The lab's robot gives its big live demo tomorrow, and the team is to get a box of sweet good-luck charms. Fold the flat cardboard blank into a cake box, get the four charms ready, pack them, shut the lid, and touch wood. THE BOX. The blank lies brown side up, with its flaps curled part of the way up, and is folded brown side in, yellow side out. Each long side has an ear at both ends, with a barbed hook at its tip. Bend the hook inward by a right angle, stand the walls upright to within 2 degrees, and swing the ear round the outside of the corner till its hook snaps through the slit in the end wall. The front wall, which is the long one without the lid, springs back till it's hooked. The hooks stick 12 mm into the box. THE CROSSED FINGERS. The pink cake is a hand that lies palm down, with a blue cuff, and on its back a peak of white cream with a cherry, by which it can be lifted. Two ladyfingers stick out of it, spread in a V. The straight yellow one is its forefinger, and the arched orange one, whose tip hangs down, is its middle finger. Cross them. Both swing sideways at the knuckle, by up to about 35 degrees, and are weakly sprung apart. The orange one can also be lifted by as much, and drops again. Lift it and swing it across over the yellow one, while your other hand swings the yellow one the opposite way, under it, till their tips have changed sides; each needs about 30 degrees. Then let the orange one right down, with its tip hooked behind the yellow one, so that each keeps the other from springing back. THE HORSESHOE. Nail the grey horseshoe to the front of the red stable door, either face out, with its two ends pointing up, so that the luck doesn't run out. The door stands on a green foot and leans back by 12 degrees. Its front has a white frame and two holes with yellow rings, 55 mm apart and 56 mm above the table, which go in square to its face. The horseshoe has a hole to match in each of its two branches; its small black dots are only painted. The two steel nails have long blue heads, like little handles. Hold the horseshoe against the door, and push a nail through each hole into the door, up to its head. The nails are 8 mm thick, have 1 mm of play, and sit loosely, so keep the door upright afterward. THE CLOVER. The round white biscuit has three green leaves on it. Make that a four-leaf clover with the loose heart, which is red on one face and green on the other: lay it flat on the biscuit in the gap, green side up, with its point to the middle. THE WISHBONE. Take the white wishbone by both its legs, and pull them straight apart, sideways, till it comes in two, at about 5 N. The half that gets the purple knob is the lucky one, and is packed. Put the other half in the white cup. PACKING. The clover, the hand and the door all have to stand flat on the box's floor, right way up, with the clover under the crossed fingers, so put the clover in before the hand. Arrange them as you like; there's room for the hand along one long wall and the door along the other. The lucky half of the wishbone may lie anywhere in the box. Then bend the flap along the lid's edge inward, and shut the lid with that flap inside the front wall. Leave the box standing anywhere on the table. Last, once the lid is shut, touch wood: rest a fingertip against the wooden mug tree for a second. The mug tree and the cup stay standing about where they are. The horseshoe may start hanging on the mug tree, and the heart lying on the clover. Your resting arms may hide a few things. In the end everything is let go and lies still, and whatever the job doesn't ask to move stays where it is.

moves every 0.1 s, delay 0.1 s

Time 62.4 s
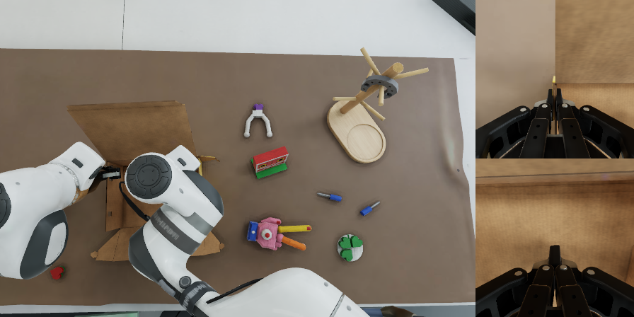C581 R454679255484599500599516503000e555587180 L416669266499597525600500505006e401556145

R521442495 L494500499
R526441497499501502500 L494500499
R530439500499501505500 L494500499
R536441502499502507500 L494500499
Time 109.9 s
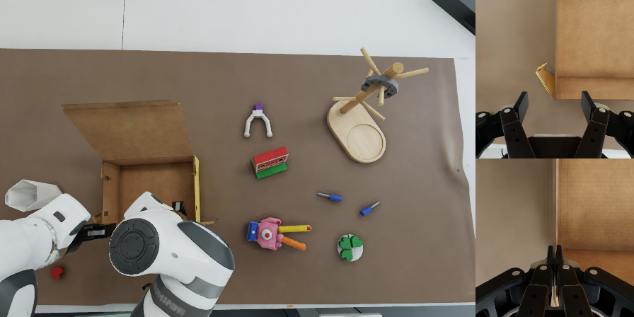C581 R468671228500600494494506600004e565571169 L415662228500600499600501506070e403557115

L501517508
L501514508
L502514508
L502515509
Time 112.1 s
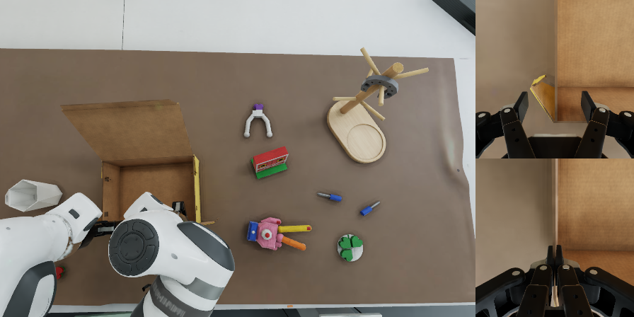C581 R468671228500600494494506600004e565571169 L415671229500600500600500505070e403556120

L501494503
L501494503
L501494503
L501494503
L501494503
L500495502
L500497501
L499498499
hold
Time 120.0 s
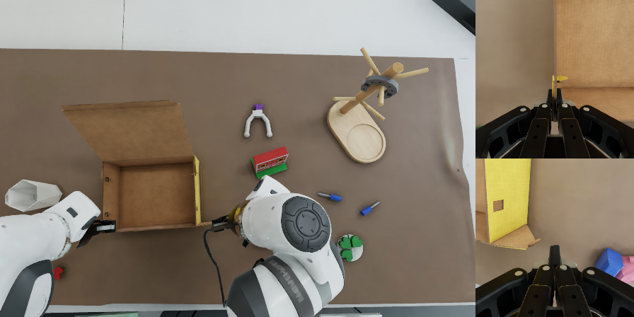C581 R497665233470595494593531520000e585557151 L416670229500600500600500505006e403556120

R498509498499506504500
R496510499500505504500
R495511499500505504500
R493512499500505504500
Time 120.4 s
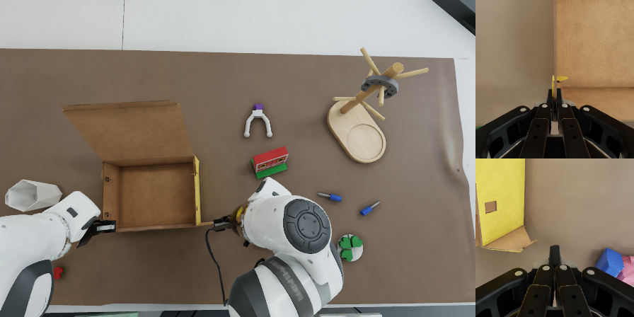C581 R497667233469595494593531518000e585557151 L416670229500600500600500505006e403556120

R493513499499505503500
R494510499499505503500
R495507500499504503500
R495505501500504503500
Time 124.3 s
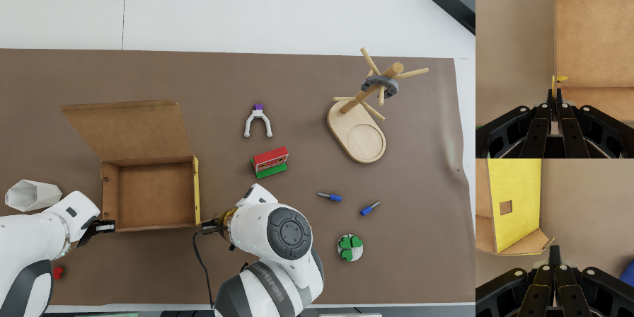C581 R489670230465594495593535514000e582558154 L415670229500600499600500506006e403556120

R499499504
R499499504
R499499504
R499499504
R499499504
R499500503
R500500502
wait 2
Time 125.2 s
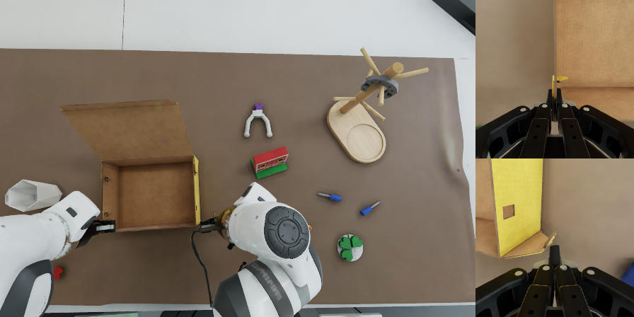C581 R488670231466594495593535514000e582558154 L415670229500600499600500506006e403556120

hold
R513500501
R525500502
R528500490
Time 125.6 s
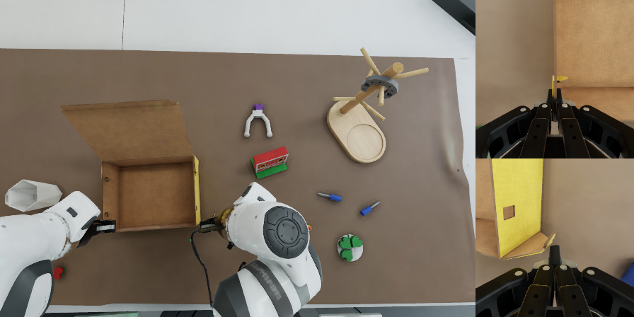C581 R488670231466594495593534514000e582558154 L416670229500600499600500505006e403556120

R528499477
R515497468
R503493464
R491490474
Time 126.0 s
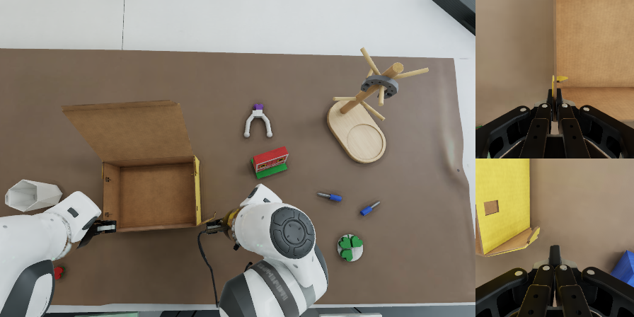C581 R492672229468595494593533514000e583558153 L416670229500600499600500505006e403556120

R485490484
R489493500
R494495513
R497498522
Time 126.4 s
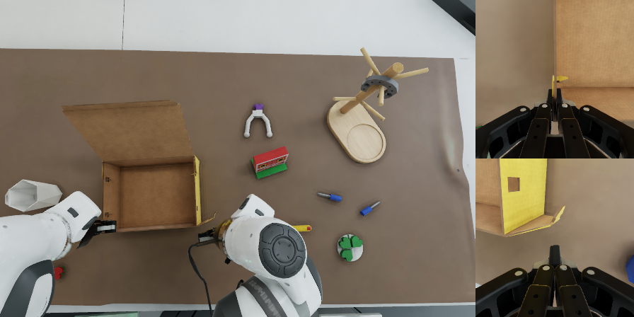C581 R487669225467594494593533515000e583557151 L416670229500600499600500505006e403556120

R497501526
R495503527
R492504526
R487503523
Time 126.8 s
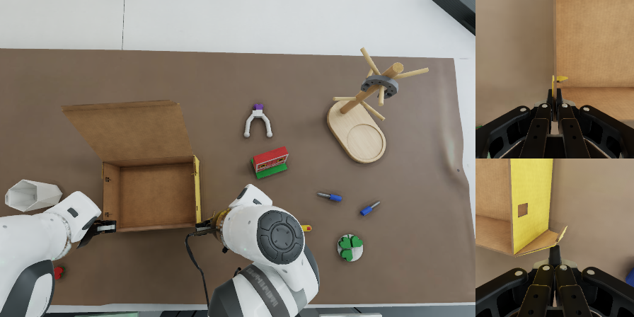C581 R485668231466594496593534515000e581559155 L416670229500600499600500505006e403556120

R483502521
R487501515
R492501509
R499489504
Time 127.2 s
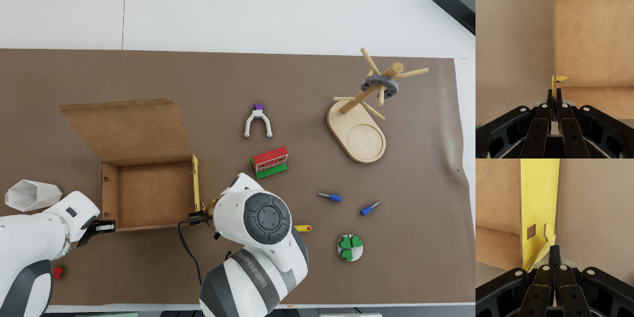C581 R481669236466594495593534515000e579561160 L415670229500600499600500506006e403556120

R505476502
R507469500500500499540
R509465499500501497540
R505473495501502491540
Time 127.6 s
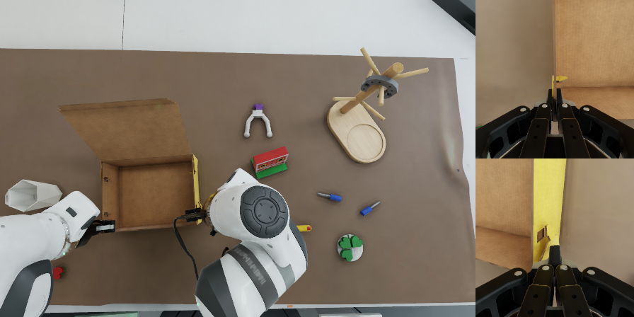C581 R480665238467594495593534514007e579561161 L415670229500600499600500506006e403556120

R501481491502504486540
R494490488502504484540
R490496487502504485530
R488501490501503487517
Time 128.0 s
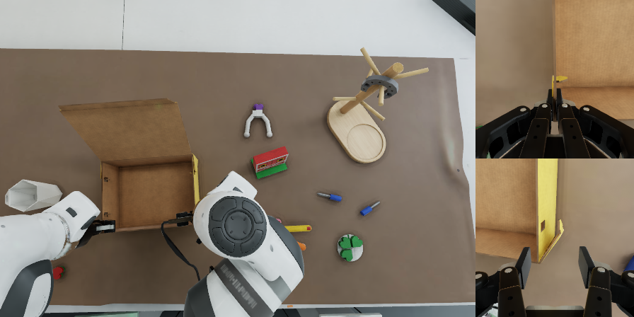C581 R481659236480598498597520511059e578561159 L415670229500600499600500506006e403556120

R492503496500502491500
R493504499500501492500
R494504500500501492500
R493502498500502490500
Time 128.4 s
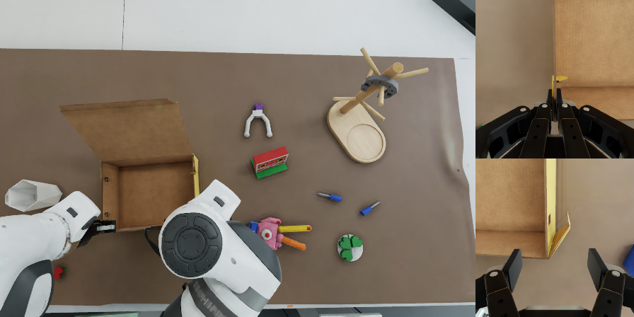C581 R478660234490600500599510508070e574563161 L416670229500600499600500505006e403556120

R491502495500502490500
R492501496500501493500
R494500498500500496500
R498500499
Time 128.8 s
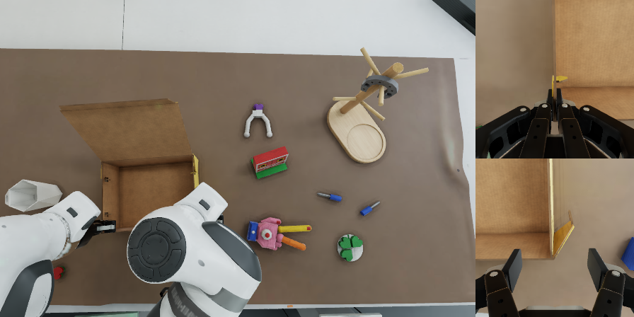C581 R476661233499600500600501506070e571565163 L416670229500600499600500505006e403556120

hold
R501499498
R501498498
R500498497
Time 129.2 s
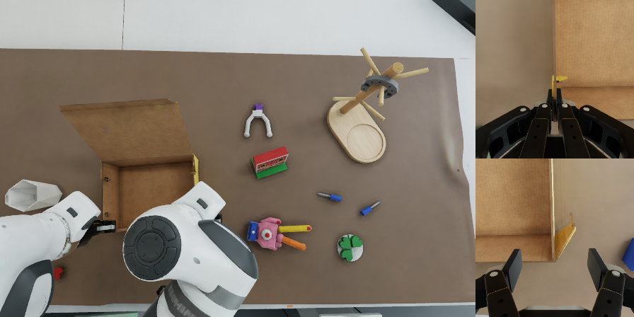C581 R476661234499600500600501506070e570566164 L416670229500600499600500505006e403556120

R500499498
R500499498
R501499498
R500499498
R500499498
R500499498
R500499498
R500499498
hold
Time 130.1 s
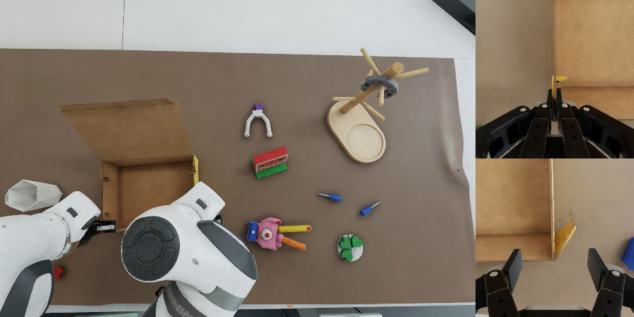C581 R476661233500600500600500506070e570566164 L416670229500600499600500505006e403556120

hold
hold
hold
hold
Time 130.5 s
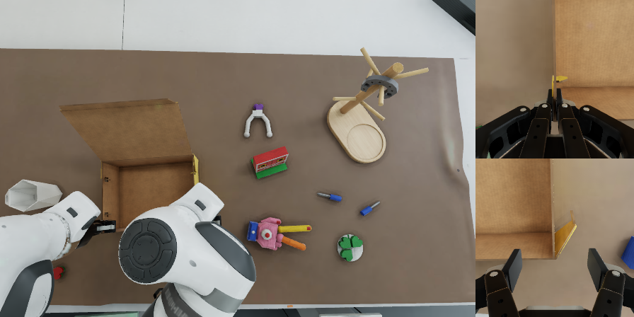C581 R476660233500600500600500506070e569566163 L416670229500600499600500505006e403556120

R501507500
R500514501500498500500
R500514500
R500517501
R499517501
R499516501
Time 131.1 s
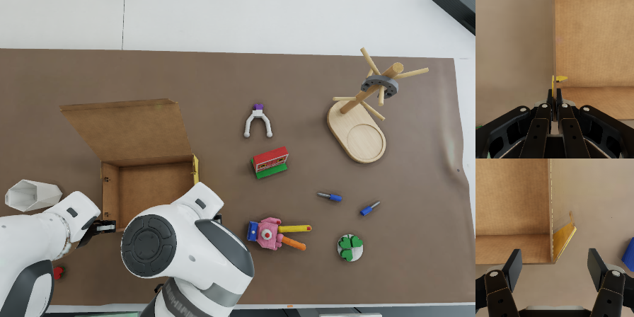C581 R476664233501600499600499506070e569567164 L416670229500600500600500505006e403556120

R499513501
R500512500
R500512500
R501513500
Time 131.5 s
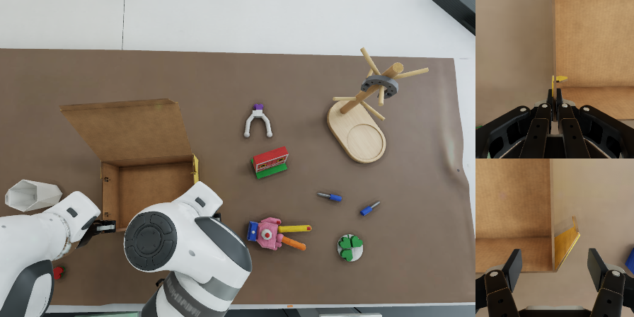C581 R476667233502600499600499507070e568568166 L416670229500600500600500505006e403556120

R501514500
R501512499
R501509499
R501506499
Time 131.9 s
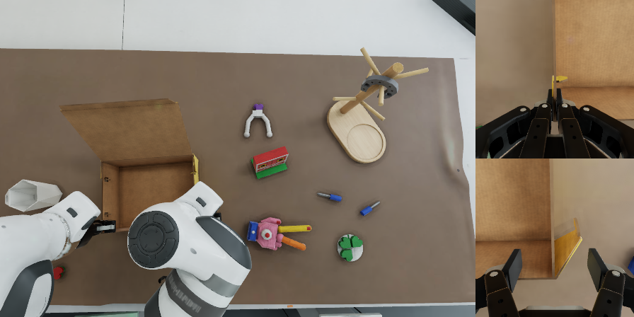C581 R476669233502600499600499507070e567568166 L416670229500600500600500505006e403556120

R501505500
R501504500
R502504499
R502502499
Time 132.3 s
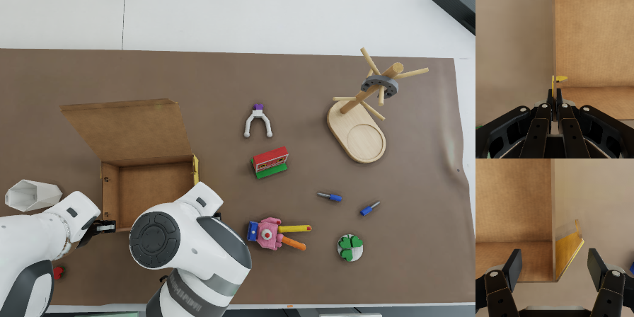C581 R475670233501600499600499507070e567568166 L416670229500600500600500505006e403556120

R501502499
R501501499
R501501499
R502501499
R502501500
R502501500
R502501500
R502501499
R502501499
R502501499
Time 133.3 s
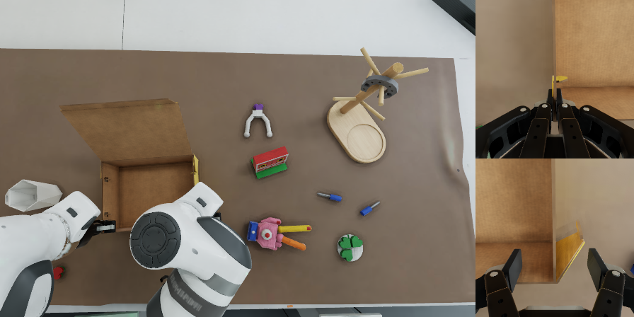C581 R475670233501600500600499507070e567568166 L416670229500600500600500505006e403556120

R502500499
R502500499
R502500499
R502500499
R502500499
R503499499
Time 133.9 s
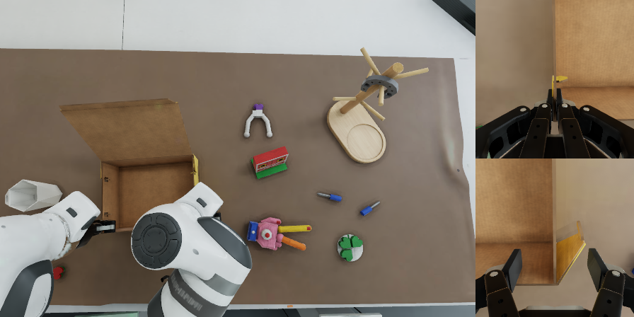C581 R475671233500600500600500507070e567568166 L416670229500600500600500505006e403556120

R503498499
R503497499
R503497499
R503497499
R503497499
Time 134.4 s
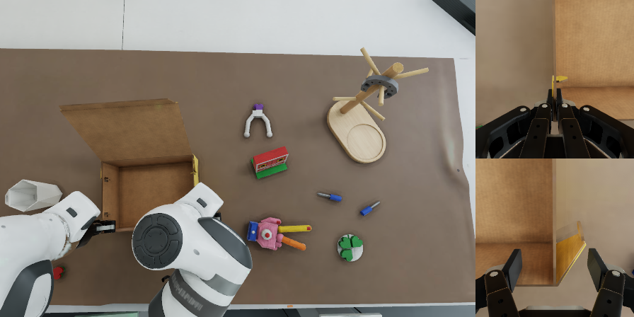C581 R475671233500600500600500508070e567568166 L416670229500600499600500505006e403556120

R502498499
hold
hold
hold
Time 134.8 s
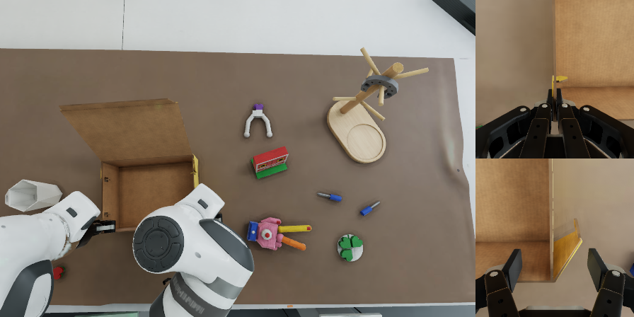C581 R476670233500600500600500508070e568568165 L416670229500600499600500505006e403556120

hold
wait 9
R499501501499500500460
R499501500499500500460
R499501500499500500460
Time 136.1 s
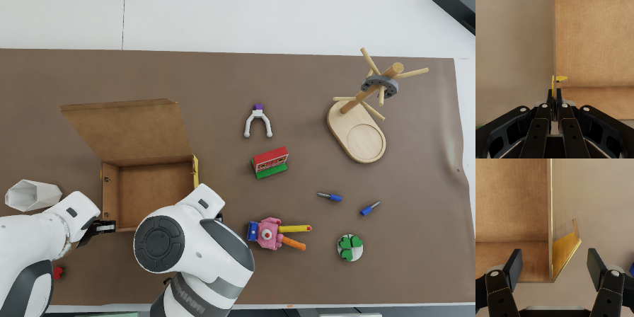C581 R476670233500600500600500508061e568568165 L416670229500600499600500505006e403556120

R498501500499500500460
R498501500499500500464
R498501499499500500471
R498501499499500500483
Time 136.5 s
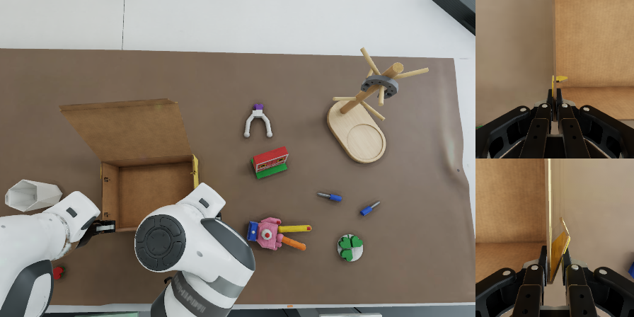C581 R476670233500600501600500508011e568568165 L416670229500600499600500505006e403556120

R501501499499500499494
R501501499499500499494
R501501499499500499494
hold
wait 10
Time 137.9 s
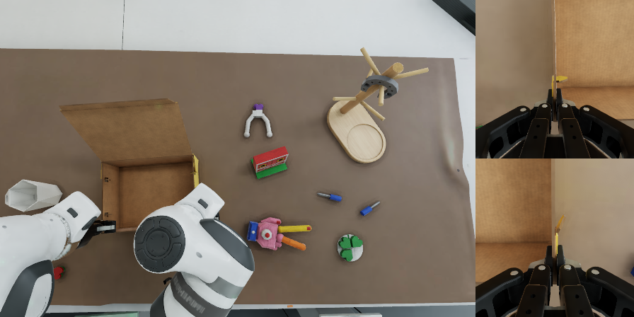C581 R476670233500600501600500508006e568568165 L416670229500600499600500505006e403556120

hold
hold
hold
hold
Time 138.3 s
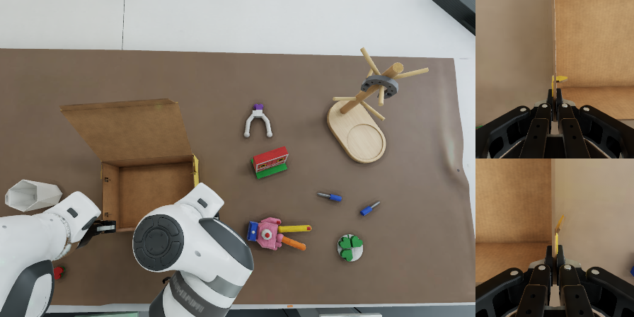C581 R476670233500600500600500508006e568568166 L416670229500600499600500505006e403556120

R501500499500500500522
R501500499500500500522
R501500499500500500522
R497499502501501501511
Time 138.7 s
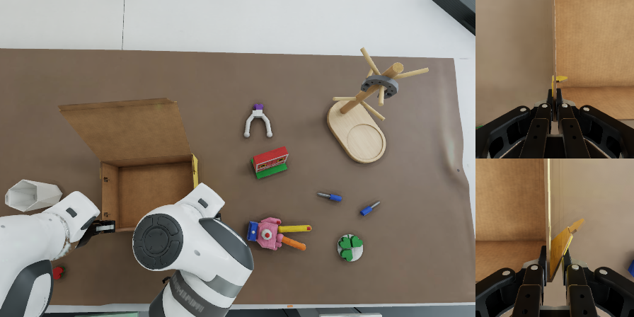C581 R477671233502600499600498508023e568568166 L415670229500600499600500506006e403556120

R495498503 L504500500
R494498502 L504500500
R494498502 L504500500
R494498502 L504500500
R494498502 L504500500
R494498502 L504500500
R494498502 L504500500
R494498502 L504500500
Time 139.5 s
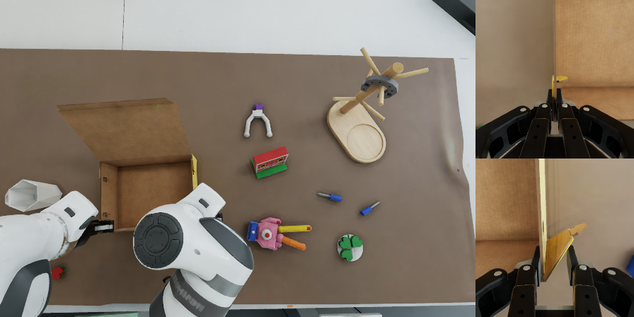C581 R477671233502600499600498508028e568568166 L415670229500600499600500506006e403556120

R495499502 L503500501
R497483501 L502499501
R498468500
R505452498500499501500
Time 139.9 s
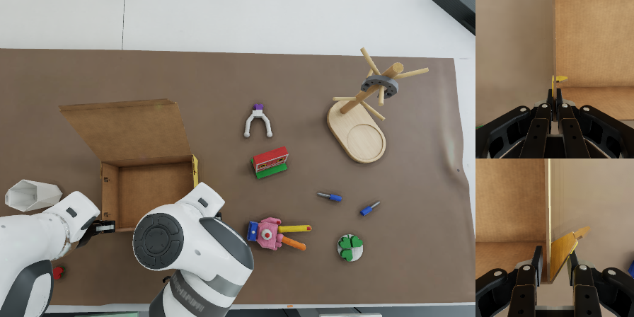C581 R476670234501600500600499508028e568568165 L415670229500600499600500505006e403556120

R513441494499498500500
R526436489498495500500
R536435486497494500500
R547444484496493500500
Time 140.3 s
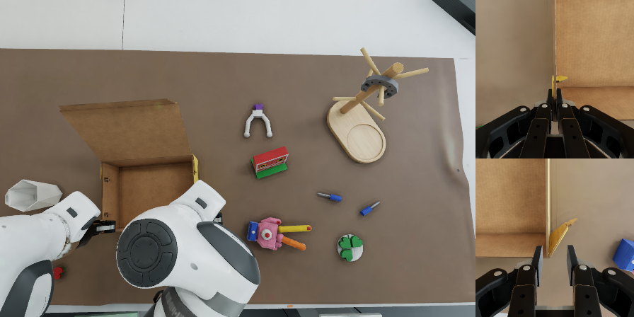C581 R478654234501600502600499510028e571565162 L415670229500600499600500505006e403556120

R554453482496492500500
R557470480496492500540
R559483478496493500540
R559491477496494500540
